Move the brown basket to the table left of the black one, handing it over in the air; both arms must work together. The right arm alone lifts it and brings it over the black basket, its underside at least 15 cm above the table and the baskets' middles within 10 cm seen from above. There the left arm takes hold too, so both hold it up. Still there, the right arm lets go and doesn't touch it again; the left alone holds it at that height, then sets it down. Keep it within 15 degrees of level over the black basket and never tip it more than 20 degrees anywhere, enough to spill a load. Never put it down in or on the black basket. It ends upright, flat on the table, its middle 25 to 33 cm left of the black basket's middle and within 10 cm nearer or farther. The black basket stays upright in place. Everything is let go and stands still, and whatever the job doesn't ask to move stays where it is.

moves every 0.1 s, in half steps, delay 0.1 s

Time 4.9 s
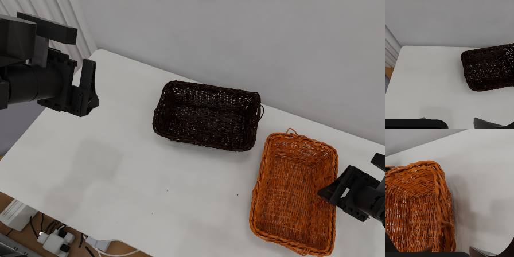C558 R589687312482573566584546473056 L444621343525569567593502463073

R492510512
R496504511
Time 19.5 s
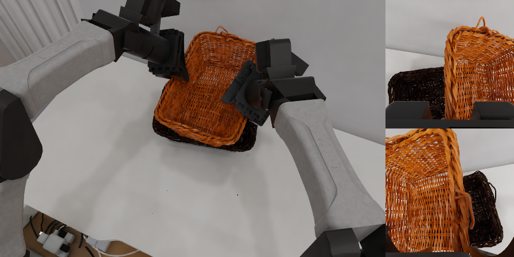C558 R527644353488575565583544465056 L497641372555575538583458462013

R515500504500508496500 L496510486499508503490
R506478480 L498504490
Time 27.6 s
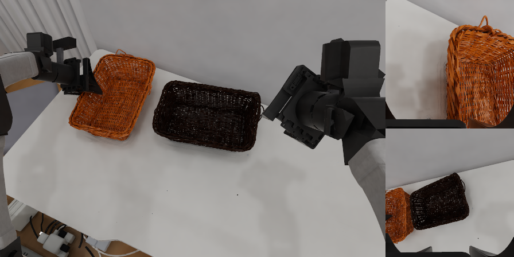C558 R541620327492574567582543462056 L422688399548576544588458478058

L486474487
L469450474
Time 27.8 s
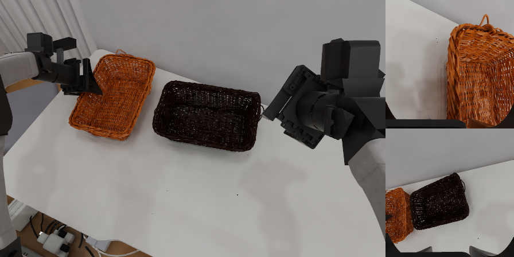C558 R541620327492574567582543462056 L422689398548577543588458478057

L455414461
L439370459511500500500
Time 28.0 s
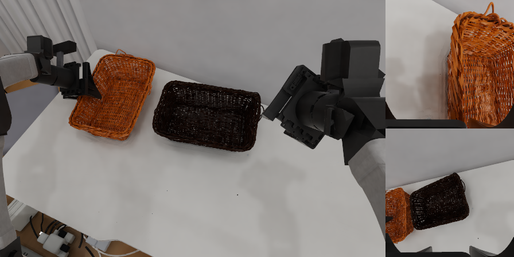C558 R541620327492574567582543462056 L420690393548579538588456480057

L454366489520502500500
L462350497523504499500
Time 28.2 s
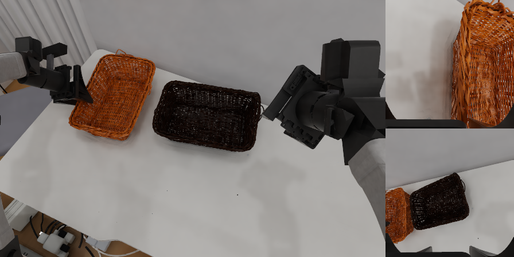C558 R541620327492574567582543462056 L415685389547580538588456483057

L468354481516506497500
L481384486516506497500
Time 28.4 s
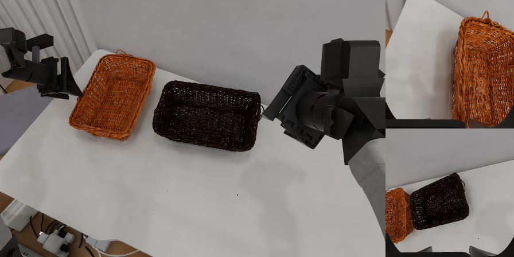C558 R541620327492574567582543462056 L411677387547580538588456483057

L490406511522506499500
L495426518522504499500
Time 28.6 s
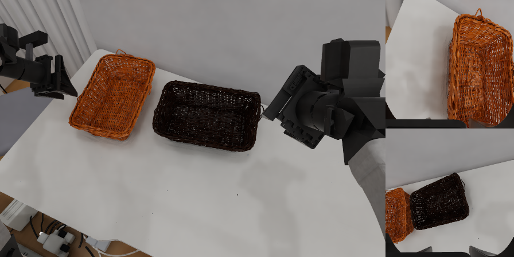C558 R541620327492574567582543462056 L410672385547580538588456482057

L501440517517504499500
L502442514517502499500
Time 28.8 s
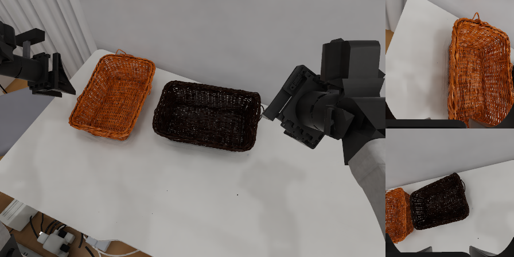C558 R541620327492574567582543462056 L409671385548579538588456481057

L500442515517502499500
L502446514514502498500
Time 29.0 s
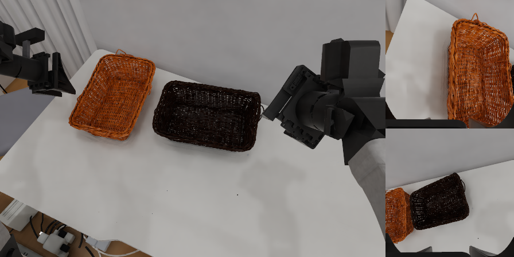C558 R541620327492574567582543462056 L409670385548579539588456480057

L500462511511502500500
L499484507
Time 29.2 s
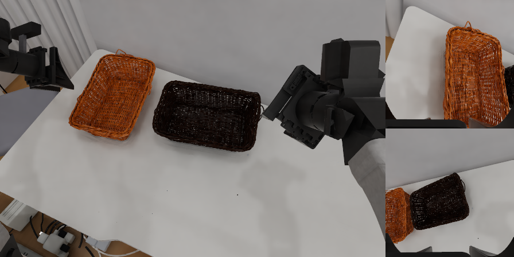C558 R541621327492574567582543462056 L410665386548577542587457478057

L498496505
L497498503
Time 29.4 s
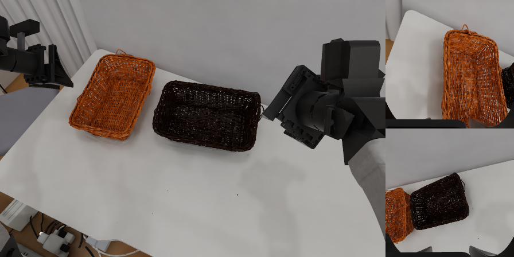C558 R541621327492574567582543462056 L410664386549576543587457477057

L497498503
L497500503
hold
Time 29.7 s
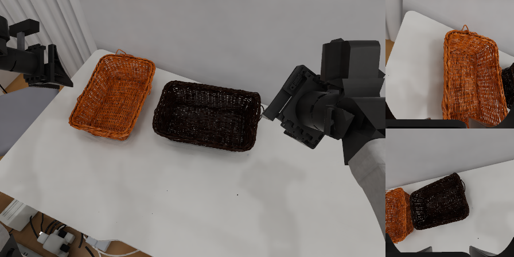C558 R541621327492574567582543462056 L410664387549576543587457477057

hold
hold
